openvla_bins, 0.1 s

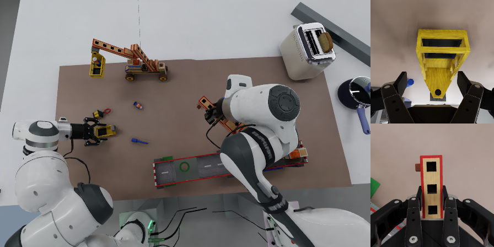R 101 -55 654, -26 -5 97, 72 -68 16, 32. L -422 46 907, 67 6 74, -18 -95 25, 78. Camera 934, 1 -23 -97

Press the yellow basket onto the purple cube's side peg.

128 128 128 128 128 128 0 128 128 128 128 127 129 227
